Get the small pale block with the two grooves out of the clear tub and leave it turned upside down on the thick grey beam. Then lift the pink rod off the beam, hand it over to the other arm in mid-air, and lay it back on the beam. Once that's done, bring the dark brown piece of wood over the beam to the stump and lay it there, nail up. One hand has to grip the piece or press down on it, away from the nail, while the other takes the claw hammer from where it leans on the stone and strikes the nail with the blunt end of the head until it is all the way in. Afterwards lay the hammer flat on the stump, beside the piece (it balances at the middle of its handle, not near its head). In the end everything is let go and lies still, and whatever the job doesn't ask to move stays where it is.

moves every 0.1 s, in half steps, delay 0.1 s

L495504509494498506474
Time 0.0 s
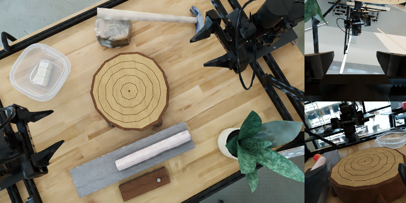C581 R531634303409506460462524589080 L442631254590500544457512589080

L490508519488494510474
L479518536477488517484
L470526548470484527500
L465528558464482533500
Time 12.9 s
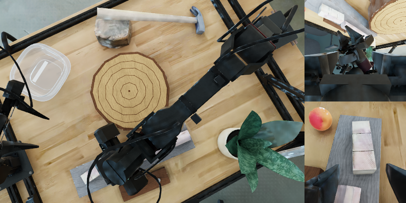C581 R472653227442573464448500585054 L438621249576561477528501596062

R629496543512512477507
R631500544512512477500
R623500540511512479500
R615500538510512481500
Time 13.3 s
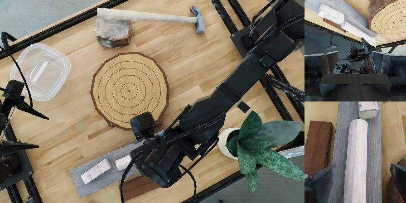C581 R497651235451583475455501589062 L438621249576561477528501596062

R584498529507508486500
R558498519506506489500
R527498510503502495500
R510500503
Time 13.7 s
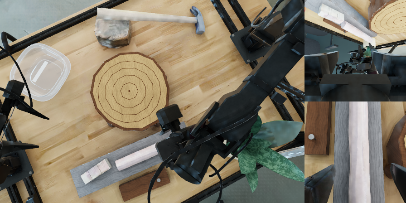C581 R512650241458589482460500592062 L438621249576561477528501596062

hold
hold
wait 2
R501514498
R499528497
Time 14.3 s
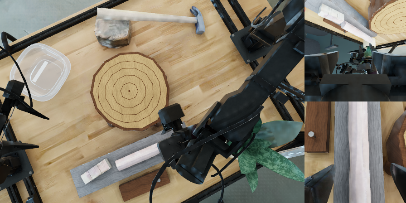C581 R513650241458589482460500592062 L438621249576561477528501596062

R497552496
R497566494
R497560496
R499544497
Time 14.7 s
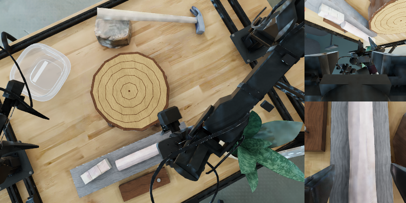C581 R512660240458589482460500592062 L438621249576561477528501596062

R500522500498500499460
R500508500500500500460
R500502500500500500460
R500498500499500502470
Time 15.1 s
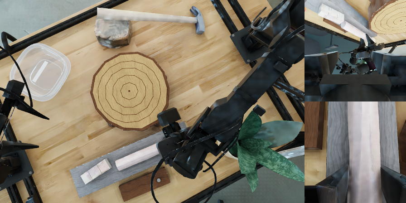C581 R513665240458589482460500592031 L438621249576561477528501596062

R499500502500502500470
R500500500500500500470
hold
hold
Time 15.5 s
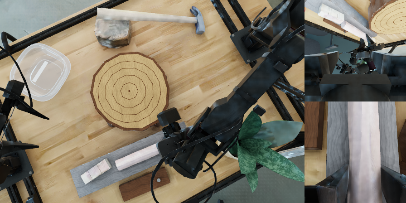C581 R513665240458589482460500592031 L438621249576561477528501596062

hold
hold
R499486502 L520502492499492502500
R499470502 L537506486498484504500
R500438504 L573508473498466508500
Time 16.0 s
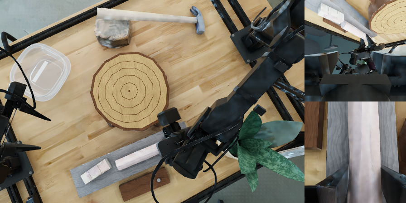C581 R513664240458589482460500592031 L441622248576562479525501597062

R497416505 L599510462498454512500
R496406512 L621512455498444512500
R494408515 L626514454497440514500
R496432512 L627516452497440514500
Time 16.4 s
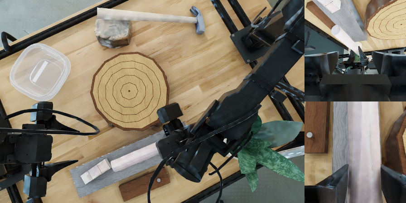C581 R512648242458589482460500592031 L461625240572570502494503600062

R498452508 L627516452497440514500
R498476504 L606538475499462511500
R499490502 L588556501500478504500
R499496497 L556556514501494503500
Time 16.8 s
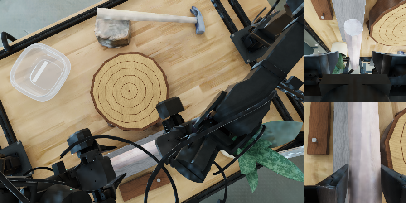C581 R511640244458589482460500592031 L484631233560576524462502592062

L539540512
L516520508500500500460
L505508503500500500460
L501502498500500500460
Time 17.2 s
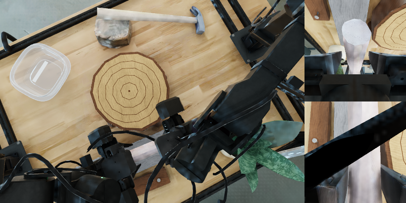C581 R511640243458589482460500592031 L490639235560576525460501592040

L500502500500500500470
L500500500499500502470
L499500502500500500470
hold
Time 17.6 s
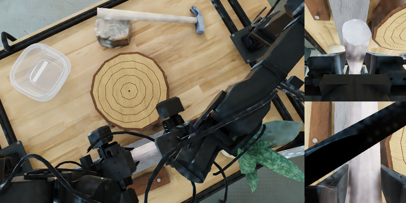C581 R511640243458589482460500592031 L490639235560576525460501592031

hold
hold
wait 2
R500502500500500500528
R500502500500502500528
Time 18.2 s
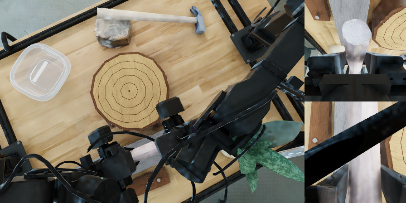C581 R511640243458589482460500592032 L490639235560576525460501592031

R502502501500500500525
R500500500500500500507
hold
hold
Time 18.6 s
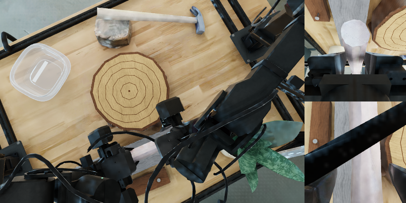C581 R511639243458589481460500592058 L490639235559577525460501592030

hold
hold
R507486504
R514474507
R523452512497494505500 L501516498
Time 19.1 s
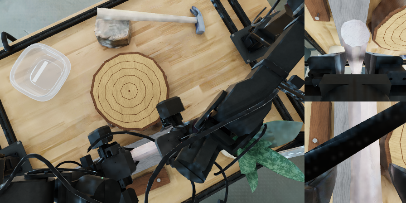C581 R512638244458589482460500592058 L490639235559577525460501592030

R527440514493490510500 L501536498
R520440517488480519500 L502568501
R517446516484472526500 L502592501
R510454515480466530500 L502592501
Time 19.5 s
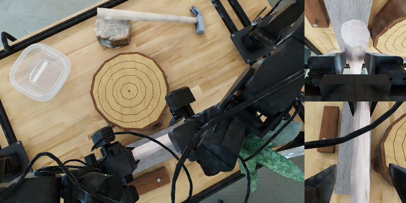C581 R516627247452583472451502587058 L490648234559576525461501592030

R508456515479464532500 L502578501
R506460514480466530500 L502554501
R508464511482468526500 L500542500
R507474508487478520500 L500522500
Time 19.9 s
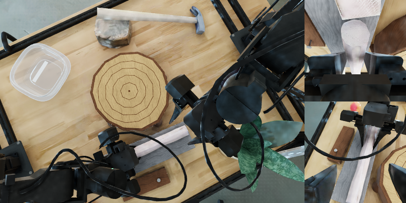C581 R517619249447567449431501573058 L490662235559576525460501592030

R506482506491484513500 L500508500
R503492504496492507500 L498504499
R499496502
hold
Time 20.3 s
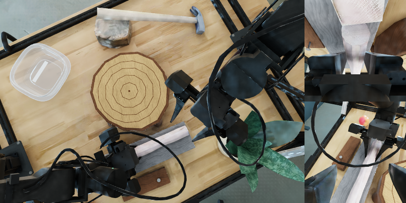C581 R518616250447560439425501566058 L491663235560576525460501592029

hold
hold
L499502502500500500526
L500502500500500500526
L498504499499500502522
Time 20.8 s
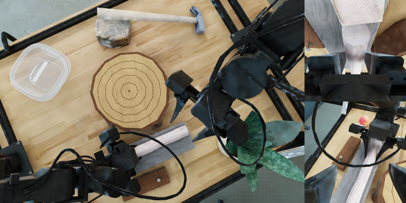C581 R518616250447560439425500566058 L490664235560576525460501592040

L500498500500500500505
hold
hold
hold
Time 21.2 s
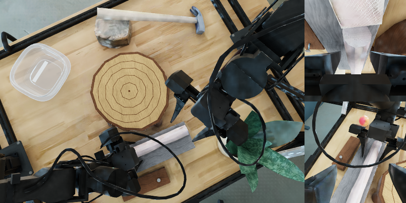C581 R518616250447560439425500566058 L490664235560576525461501592054

L497480496
L497462494
L493440478501500503500
L489432465502500505500
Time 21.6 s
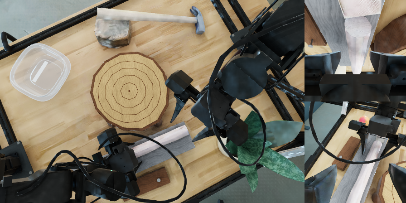C581 R518616250447560439425500566058 L490659233559577525461500592054

L487470430503500515507
L485516404505500525506
L484546392506500531500
L486552398506500531500
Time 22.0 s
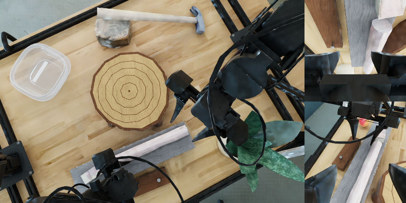C581 R518616250447560439425500566058 L487656218549583527462493592059

L491540423504500522500
L492526446503500515500
L497512476502500505500
L500504491
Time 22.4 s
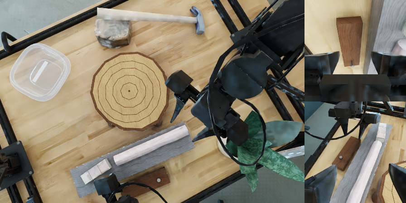C581 R518616250447560439425500566058 L485663204537588530463484592059

hold
hold
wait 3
L498518499
L496536498
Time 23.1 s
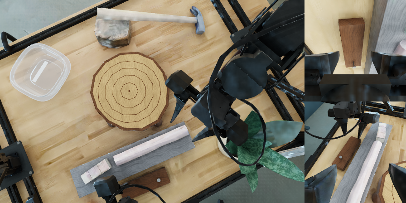C581 R518616250447560439425500566058 L485664204537588530463484592059

L496552498
L499556497
L500548500
L500534500
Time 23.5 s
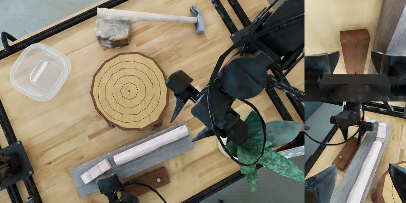C581 R518616250447560439425500566058 L485673204537588530464484592059

L503516495498494499500
L505506487494490499500
L508502484480488491500
L507504488469490486500
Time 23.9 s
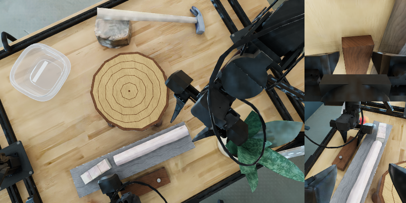C581 R518616250447560439425500566058 L485677202537588529459487590059

L504502493478494491460
L499502497493498496460
L501498498500500500460
L500500500500500500460
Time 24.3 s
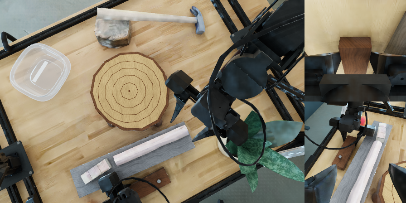C581 R518616250447560439425500566058 L486677201540589520455501589050

L500500500500500500460
hold
hold
hold
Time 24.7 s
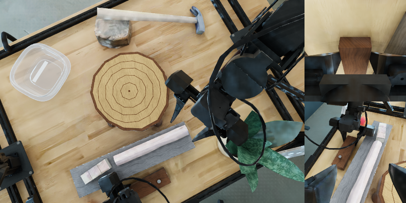C581 R518616250447560439425500566058 L486677201540589520455501589050

hold
R501506512502502496500 L500482500
R498510526503506495500 L500464500
R492520550505512491500 L500426500
R490528567507514488500 L500402500
R487538588509518482500 L495396518
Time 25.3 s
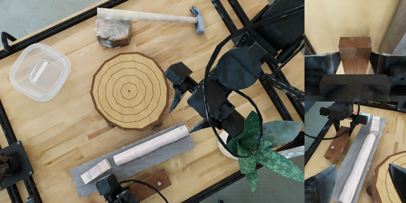C581 R517618257446563444428501570058 L486668201540589520455500589050

R485542601511522479500 L493404535
R485544605511522479500 L486436569500504500490
R485546605509522478500 L484464595501506498490
R485546605509522478500 L478488619503506499490
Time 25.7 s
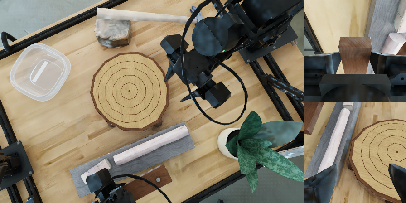C581 R514626277449574457440505580058 L484651211541589519456501590050

R484542607511524479500 L475494625501506498490
R486542608511524479500 L475496629500506500490
R486544608511522479500 L475496629502506501490
R487544606511522479500 L474496631502506501490
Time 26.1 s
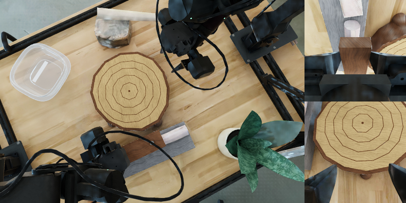C581 R511634299454584470455507589058 L479650236541589518459501591050

R487542606511522479500 L474498631501506498490
R484540607510524481500 L475496629501508498490
R484540607510524481500 L475496629502506501490
R486540608511522479500 L475494629502506501490
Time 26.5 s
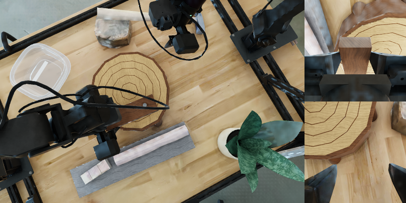C581 R509642320463591483471506595058 L474650262543589516463501593050

R487540606511522479500 L475494629500506500490
R489536594509520482500 L478500619501506498490
R488530582508518484500 L478506610503508499490
R492522559504512488500 L488532566
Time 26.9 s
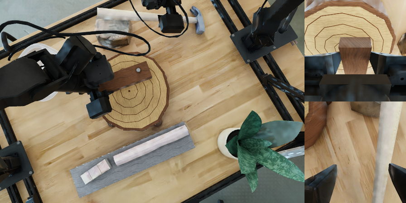C581 R506649339474596494486502599058 L469650287543589515466501594050

R495516543505510491500 L497550528
R499508520502504496500 L504552500
R499502506 L502540501
L499518502
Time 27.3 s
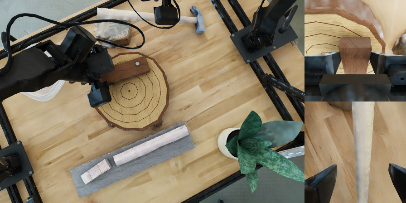C581 R505652347478598498491500600058 L468658293544589514469500595050

L500506500
hold
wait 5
R497514501
R495530502 L501504498
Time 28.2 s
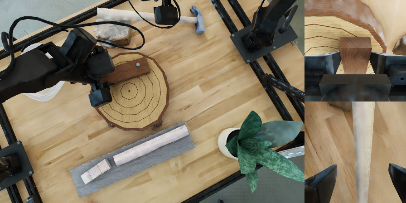C581 R505652346478598498491500600058 L468659293544589514469500595050

R490550502 L501504498
R488562505
R488554505
R490540502
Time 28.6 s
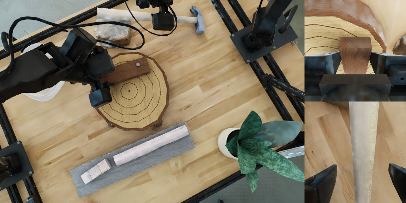C581 R503662347479598498491500600058 L468659293544588514469500595050

R493520501500502500460
R498508499500502500460
R500498500500500500460
R500498500500500500474
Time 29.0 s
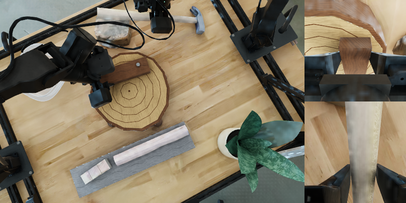C581 R503666347479598498491500600026 L468659293545588514469500595050

R500498500500500500475
R500500500500500500475
R498498499500500500475
hold
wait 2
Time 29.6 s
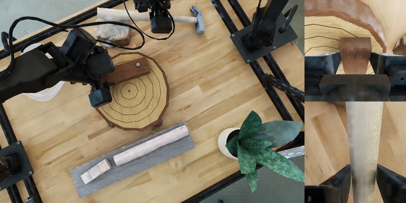C581 R503666347479598498491501600026 L468659293545588514469500595050

hold
R500480500
R500462500
R501430494504496505490
R502410488507492508490
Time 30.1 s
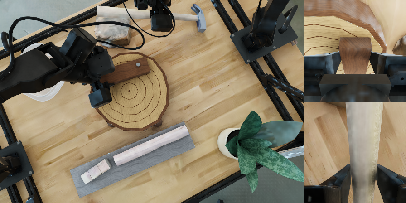C581 R503661347479598498491500600026 L468659293545588514469500595050

R503404472514484516490
R504410462520478522490
R507422447526470527490
R508434441531466532490
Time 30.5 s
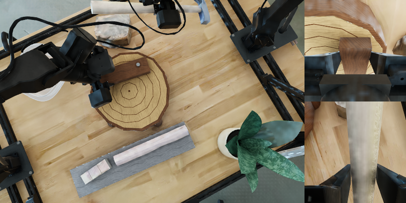C581 R503644341468595505479488597026 L468659293545588514469500595050

R510440438531464535490
R509438435531464535490
R509440435533466536490
R508442434533466536490
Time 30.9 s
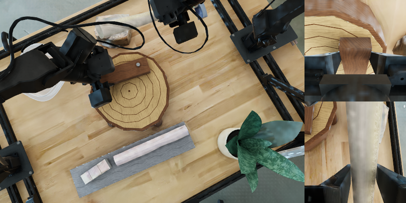C581 R505632328445582513461461584026 L468659293545588514469500595050

R509448432533466536490
R508454429533464536490
R505464426533466536490
R504468423533466536490
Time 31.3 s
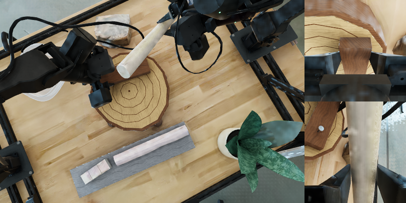C581 R506623315423563512455434560026 L468659293545588514469500595050

R504474420533466536490
R504482420531466535490
R503492418533466536490
R502496415533466536490
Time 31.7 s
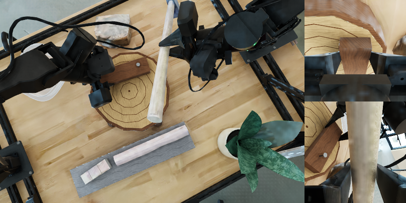C581 R507619298409541502462413531026 L468659293545588514469500595050

R501502412533468536490
R500506410533468536490
R500508410533466536490
R502506411535466537490
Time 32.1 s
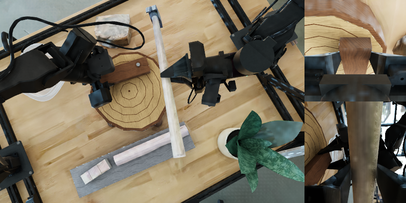C581 R507620281403519486481402502026 L468659293545588514469500595050

R502506415531468535490
R502504420530472534490
R500502441521480525490
R501500460516484517490
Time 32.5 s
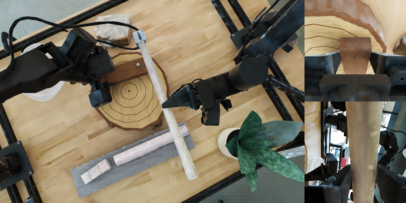C581 R507623264406503467505403478026 L468659293545588514469500595050

R500496482505492507490
R501496494
R501496498
hold
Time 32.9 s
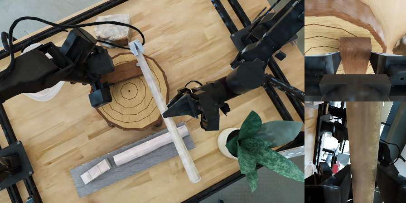C581 R507623260408500462510404474026 L468659293545588514469500595050

R499494497
hold
hold
hold
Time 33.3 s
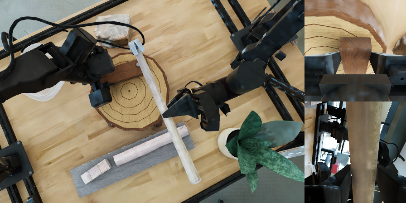C581 R507622260408500462511404475026 L468659293545588514469500595050

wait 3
R497570501455500483490
R495642502408502465490
R498608504431502473490
R499530502475500491490
